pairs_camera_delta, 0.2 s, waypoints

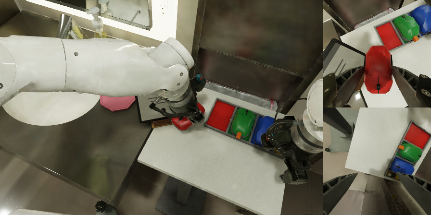R 299 128 608, 4 47 88, 5 -88 47, 85. L 82 22 737, 27 34 90, 63 64 -44, 62. Camera 705, 0 -57 -83

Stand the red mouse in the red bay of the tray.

R: position x=+0 y=-1 z=-1 rotation rx=+0.0 ry=+0.1 rz=-0.2 grip=+1 | L: position x=+34 y=-13 z=+4 rotation rx=+0.9 ry=-3.1 rz=-5.7 grip=-41
